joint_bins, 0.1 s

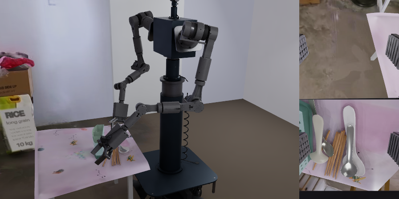R joints -100 103 73 -88 21 50 103, 347 -104 73, 26 41 -88, -95 -3 -30, 81. L joints 74 104 -95 -80 9 44 -19, 610 428 227, 75 -2 -66, 1 -100 3, 81. Torso joints 77. Base. Head 0 60. Camera 815 1651 967, -35 -87 -34, -93 37 0

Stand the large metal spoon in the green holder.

128 129 128 129 128 128 128 239 128 128 128 128 128 128 128 255 128 128 128 128 128 128
